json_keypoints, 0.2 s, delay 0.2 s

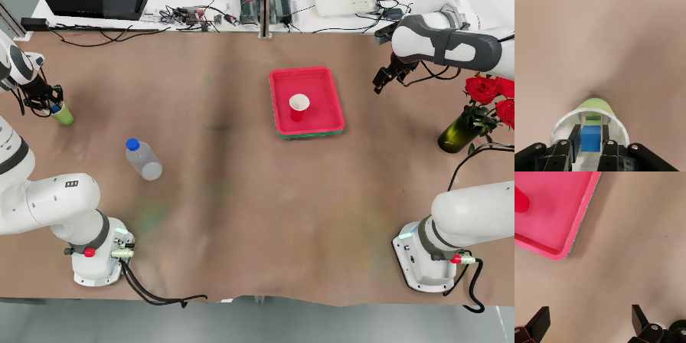R 443 -395 261, 0 0 -100, 52 -85 0, 88. L 480 805 76, 0 0 -100, 56 -83 0, 26. Camera -239 5 1034, 43 2 -90, 2 -100 -1
{"right": {"points": [442.8, -396.0, 381.5, 414.9, -349.6, 261.6, 471.0, -441.4, 261.3]}, "left": {"points": [480.1, 805.2, 195.6, 492.6, 786.3, 75.5, 467.0, 824.7, 75.7]}}

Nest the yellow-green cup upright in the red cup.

{"right": {"points": [442.8, -396.0, 381.4, 414.9, -349.8, 261.6, 471.0, -441.5, 261.3]}, "left": {"points": [472.5, 800.9, 218.4, 492.5, 785.9, 98.8, 467.0, 825.1, 98.7]}}
